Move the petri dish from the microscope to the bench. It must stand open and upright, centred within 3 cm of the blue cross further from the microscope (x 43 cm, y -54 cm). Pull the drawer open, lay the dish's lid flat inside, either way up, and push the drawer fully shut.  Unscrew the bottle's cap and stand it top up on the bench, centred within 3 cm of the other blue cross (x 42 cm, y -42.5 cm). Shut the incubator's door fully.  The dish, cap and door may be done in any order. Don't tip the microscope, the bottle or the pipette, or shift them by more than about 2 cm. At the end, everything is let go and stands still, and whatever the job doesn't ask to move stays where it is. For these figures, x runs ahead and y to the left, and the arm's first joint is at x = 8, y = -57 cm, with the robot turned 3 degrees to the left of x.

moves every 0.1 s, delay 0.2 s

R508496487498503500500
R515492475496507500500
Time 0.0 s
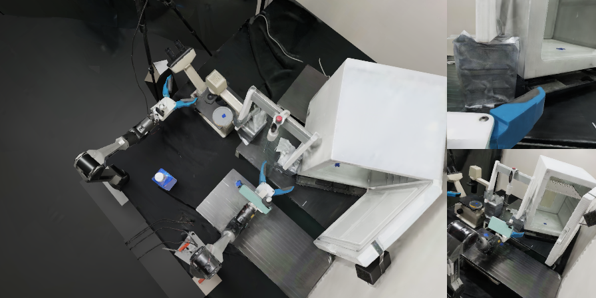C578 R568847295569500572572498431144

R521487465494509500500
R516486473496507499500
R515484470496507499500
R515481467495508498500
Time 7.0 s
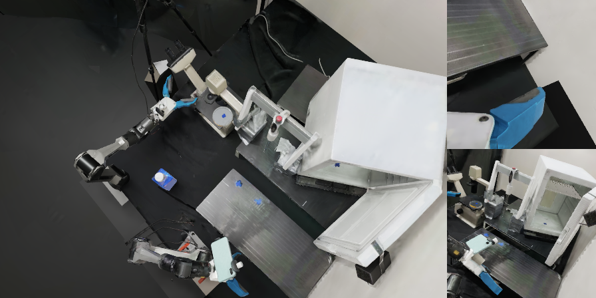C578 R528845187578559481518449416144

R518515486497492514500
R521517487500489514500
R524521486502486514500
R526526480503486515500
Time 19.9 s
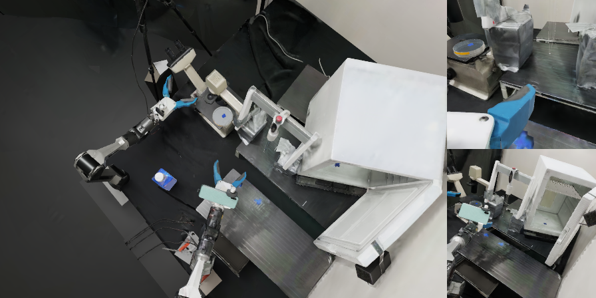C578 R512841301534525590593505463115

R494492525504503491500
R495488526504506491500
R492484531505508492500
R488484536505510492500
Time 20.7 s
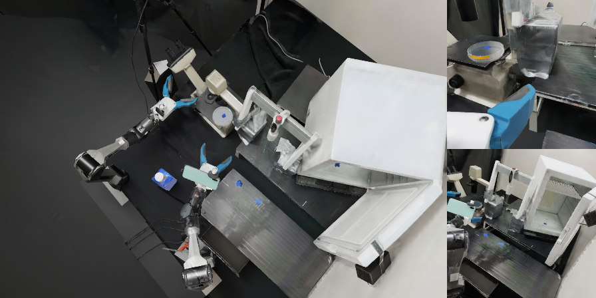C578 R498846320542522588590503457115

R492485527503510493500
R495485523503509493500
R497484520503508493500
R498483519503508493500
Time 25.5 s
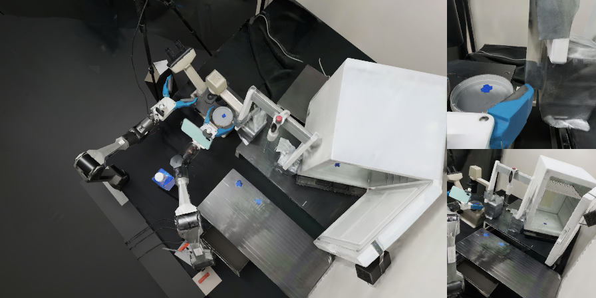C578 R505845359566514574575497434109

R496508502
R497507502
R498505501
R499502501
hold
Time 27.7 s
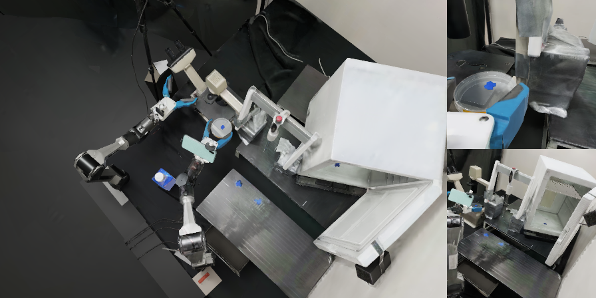C578 R502843344552519584585496448093

R497486458503486500490
R498485469503489500490
R502485469504492500490
R505487466503493500490
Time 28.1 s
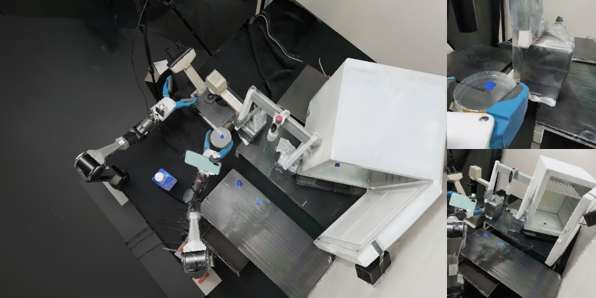C578 R501843333540519590592498460093

R509488459503493500490
R507488470503495500490
R510488471503497500490
R515489468
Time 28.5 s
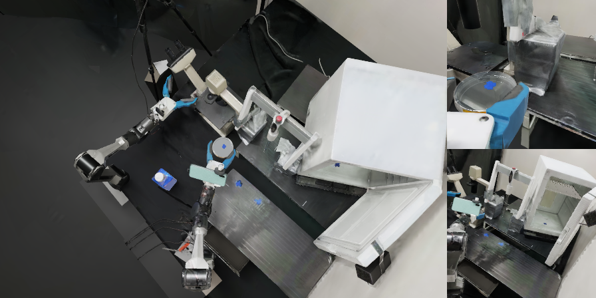C578 R504842322533519593594499467093

R520491462
R514490472
R516491474502503499490
R520491472502505499490
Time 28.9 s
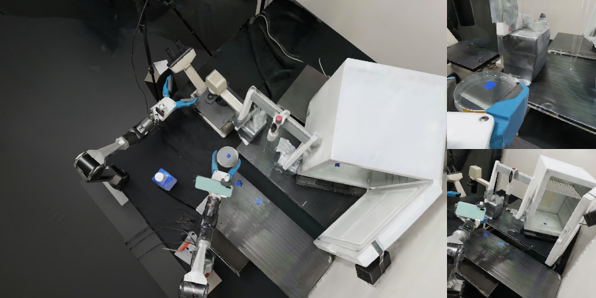C578 R509842311531520593595499468093

R527492466502507499490
R520492474503505500490
R519493475503506499490
R521494473503508499490
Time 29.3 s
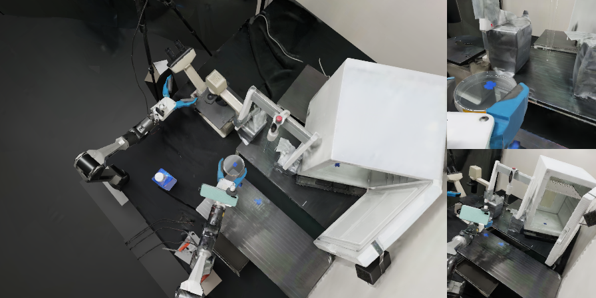C578 R516842302537521591593499463093

R526495467502510499490
R520494475502508499490
R519495473503508499490
R520497470503509499490
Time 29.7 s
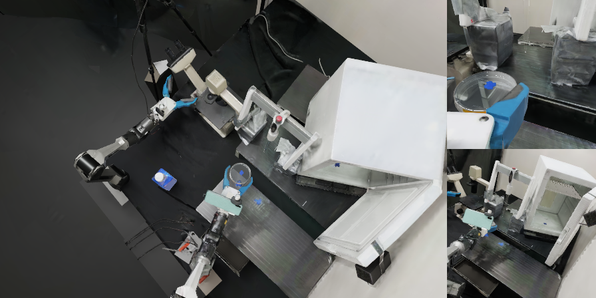C578 R522843294543521588590499456093

R524498464503511500490
R517496474502508499490
R515498473502508499490
R516499469502509499490
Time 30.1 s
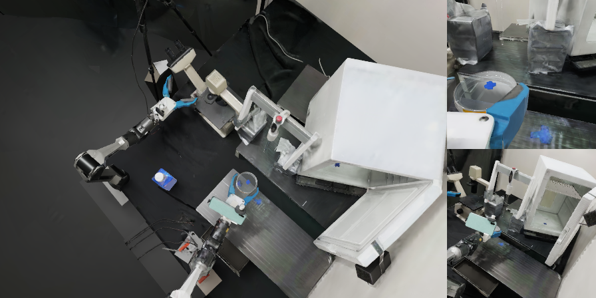C578 R531845283554521582584499445093

R519502464502511499490
R513500474502508499490
R511502480502506498490
R510504483502506498490
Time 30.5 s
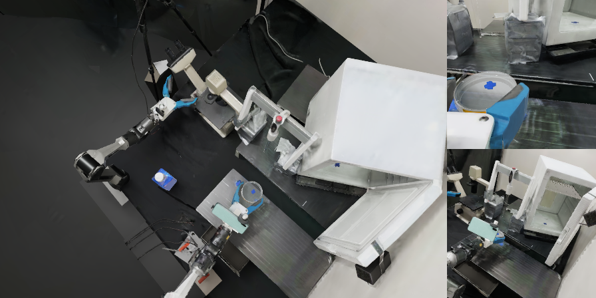C578 R536848273562522575577499437093

R510504484503506498490
R509500488504505497490
R508496491504504497490
R507498493503503497490
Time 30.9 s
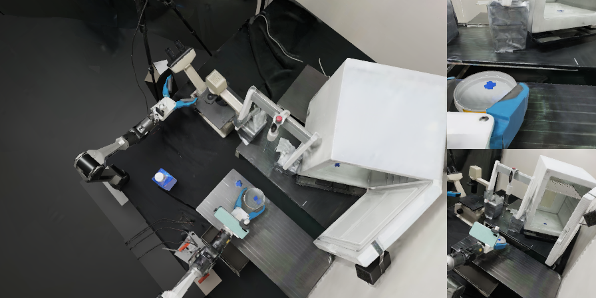C578 R539853267566524571573499432093

R505500494503502498490
R504501494503502498490
R503502495502502499490
R503503495
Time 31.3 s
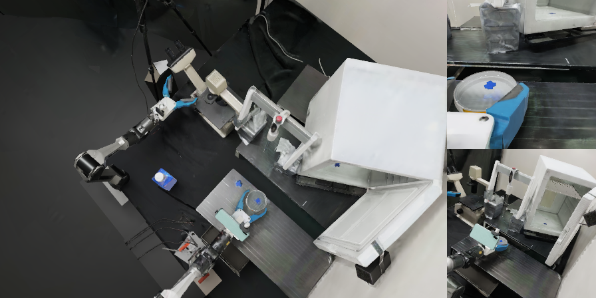C578 R541853265569521569571499429093

R503504495502502499490
R502503496
R500503498
R500504499
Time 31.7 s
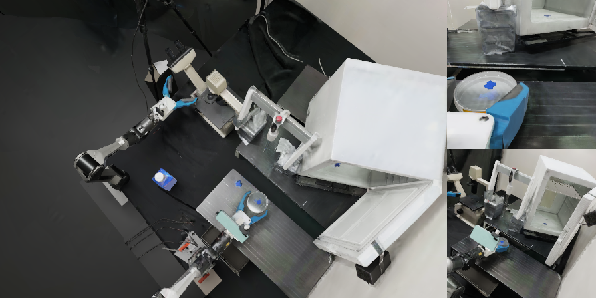C578 R542853263571518568569499428093

R500504499
R500503499
R500504499
R499504500
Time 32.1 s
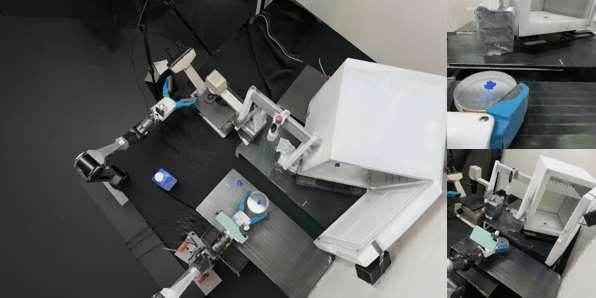C578 R543853263571517568569499428093

R499503500
R499503500
R500504499
R500503499
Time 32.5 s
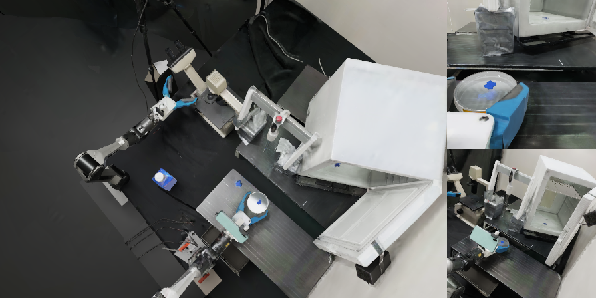C578 R543853263572517568569499427093

R499503500
R499503500
R499503500
R500503500
R500503500
R500503499
R499502500
R499503500
R499503500
R499502500
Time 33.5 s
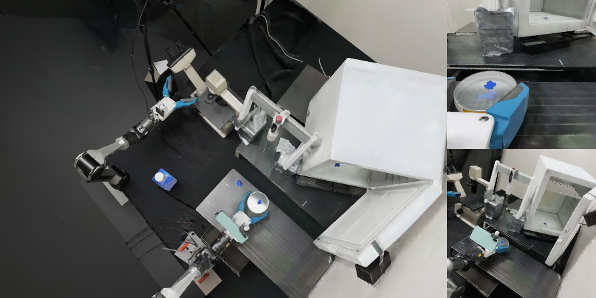C578 R543853263572516568569499427093

R500502499
R500502499
R499502500
R499502500499500501515
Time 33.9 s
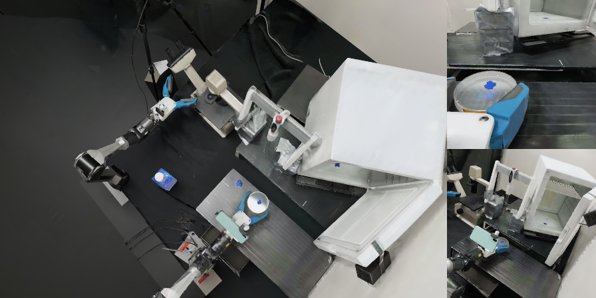C578 R543853263572516568569499427093

R499502500499500501515
R500501499499500501511
hold
hold
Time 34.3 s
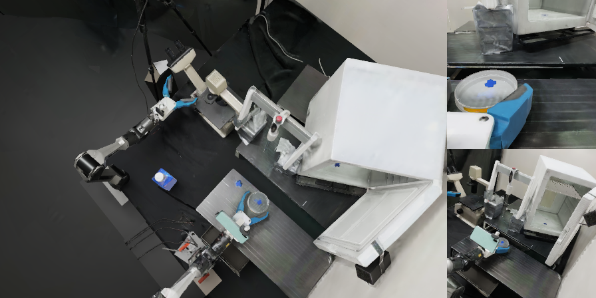C578 R543854263572518567568501427106

hold
hold
R501490499
R503481499
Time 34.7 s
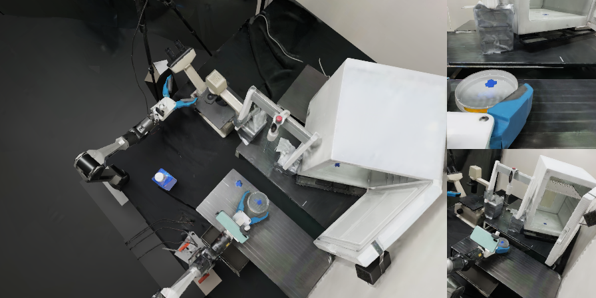C578 R543854263571518568569500427107

R503482499
R503484500501500497500
R503485501503500496500
R503485501503500496500
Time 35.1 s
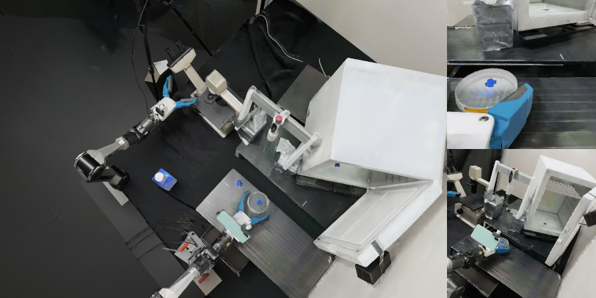C578 R543854263571523567569500427107

R503485501503500496500
R503485501503500496500
R502486501503500497500
R501487502503500497500
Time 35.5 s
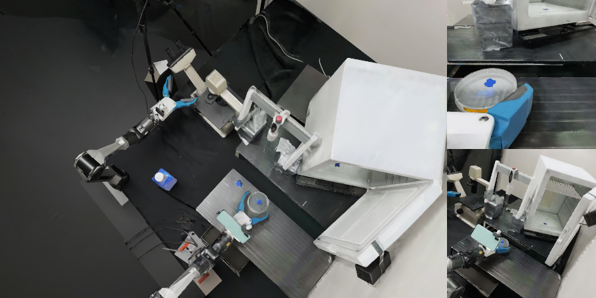C578 R543854262571523567569500427107

R501488502503500498500
R501489502503500498500
R501490503503500498500
R501491503503500499500
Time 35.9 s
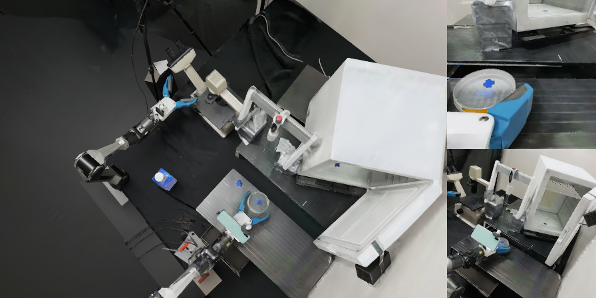C578 R543854262571522567569499427107

R500493502
R500497501
R500498501
R500498501
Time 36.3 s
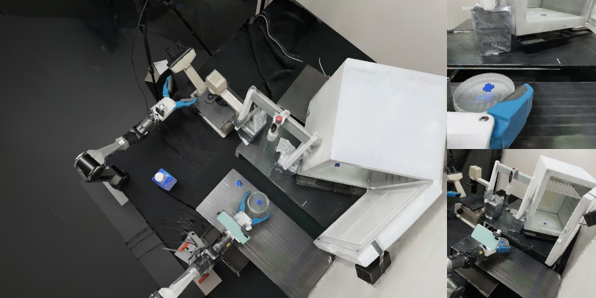C578 R544852262572520567568500427107

hold
hold
hold
hold
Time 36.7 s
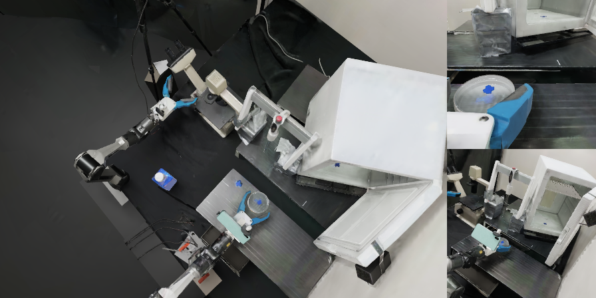C578 R544851262572520567568500427107

R499500503
R499499505
R499499505
hold
hold
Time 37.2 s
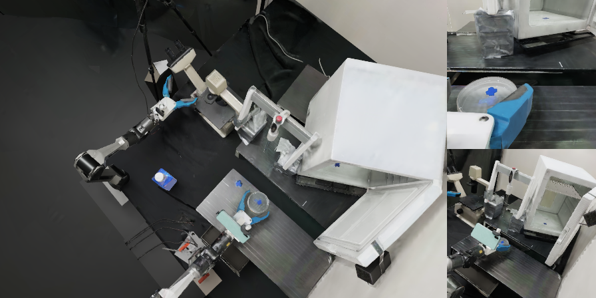C578 R543850263571519568569500428107

R501502499
R501502499
R501502499
R501502500
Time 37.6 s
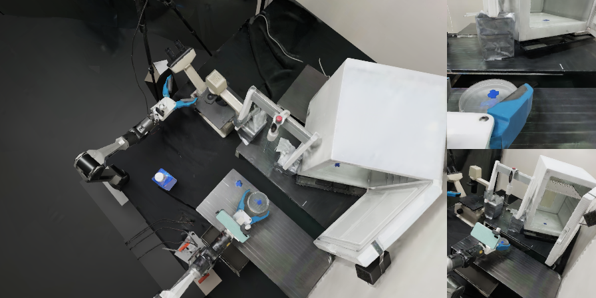C578 R543849264571518568569500427107

hold
R500501500499500500471
R500501500499500500471
R500502500500500500484
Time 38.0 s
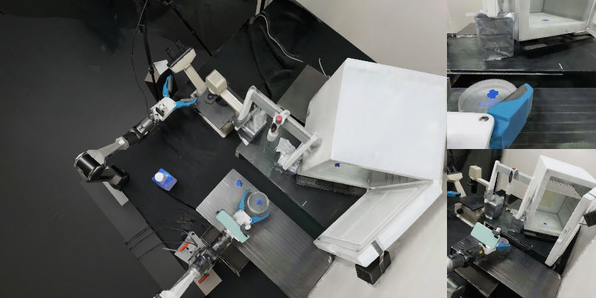C578 R543849264572518567569500427101

R499505500
R499505499
R499505499
R499504499
